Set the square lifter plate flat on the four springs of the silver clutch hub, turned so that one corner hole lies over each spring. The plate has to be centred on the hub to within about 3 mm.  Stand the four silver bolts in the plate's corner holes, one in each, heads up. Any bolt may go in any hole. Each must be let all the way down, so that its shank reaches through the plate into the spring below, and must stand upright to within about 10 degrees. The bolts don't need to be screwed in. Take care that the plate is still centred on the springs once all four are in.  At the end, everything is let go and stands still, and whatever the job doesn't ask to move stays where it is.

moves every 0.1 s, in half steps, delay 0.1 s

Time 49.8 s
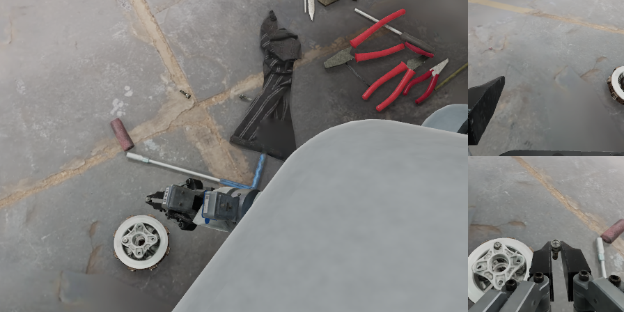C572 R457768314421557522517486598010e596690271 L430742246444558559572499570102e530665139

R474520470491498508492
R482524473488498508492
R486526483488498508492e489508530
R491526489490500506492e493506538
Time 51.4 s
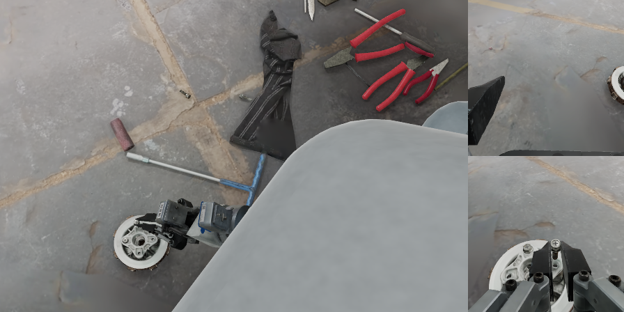C572 R451779306416552514516500599010e592693284 L430742246444558559572499570102e530665139

hold
hold
R502506499
R503510500
R503514500
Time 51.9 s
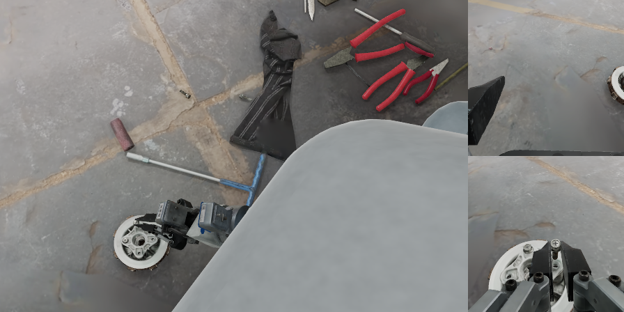C572 R451779306416552514516500599010e592693285 L430742246444558559572499570102e530665139

R500512500
R499512498e496502520
R499510498e497500524
R502510499
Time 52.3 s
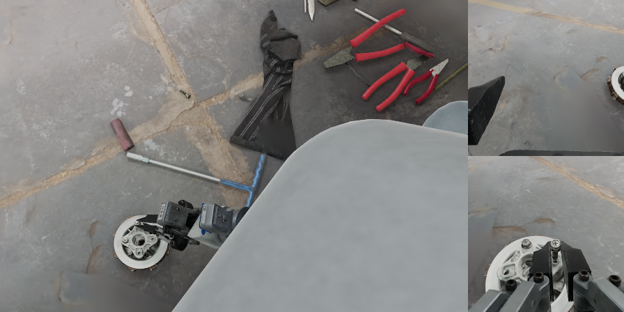C572 R451782306416552514516500599010e591694286 L430742246444558559572499570102e530665139

R502510499
R500510500
R500506500
hold
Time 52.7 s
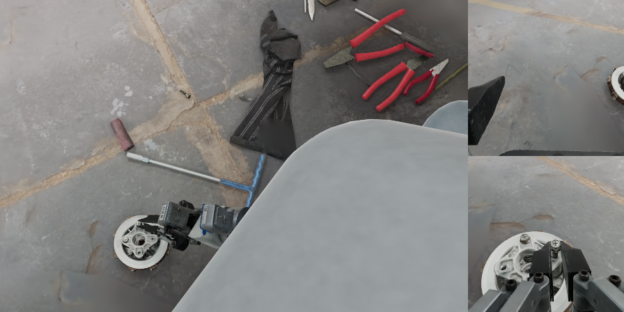C572 R451784307416552514516500599010e590694288 L430742246444558559572499570102e530665139

Re500500513
Re500500513
hold
hold
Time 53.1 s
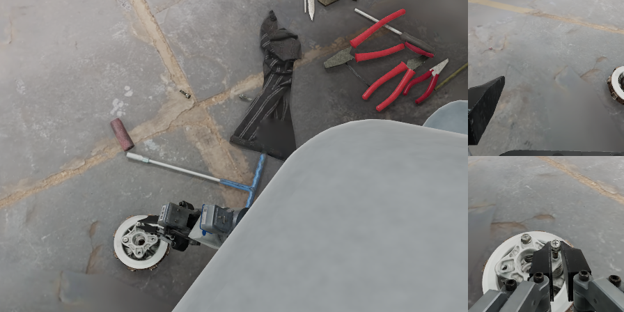C572 R451784306416552514516500599010e590694289 L430742246444558559572499570102e530665139

hold
R500506500
R500510500
R500514500
R499512498
